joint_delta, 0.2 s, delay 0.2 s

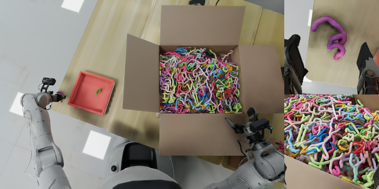R joints -95 -70 149 -118 -13 -48 74, 356 -447 334, 89 37 -26, 38 -92 -1, 121. L joints 53 -55 -91 -47 63 -28 -65, 465 542 30, 26 -1 -97, -7 -100 0, 72. Camera 295 6 1123, 17 -1 -99, 1 -100 1

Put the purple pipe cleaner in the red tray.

L438484537612541484567497
